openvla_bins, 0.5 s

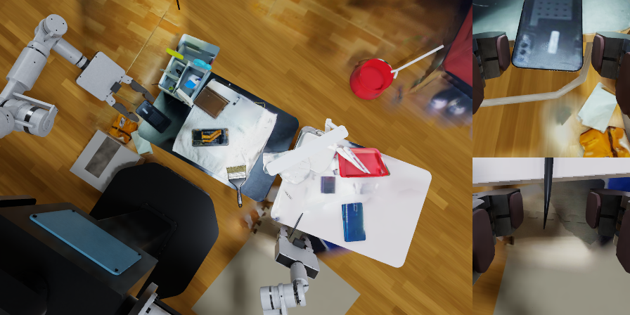R 242 327 1406, 12 -17 98, 89 45 -3, 76. L -405 -213 1437, 61 49 63, -60 80 -5, 98. Camera 1420, 0 -9 -100

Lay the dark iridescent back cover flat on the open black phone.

127 121 127 128 128 126 102 128 126 128 129 128 128 192
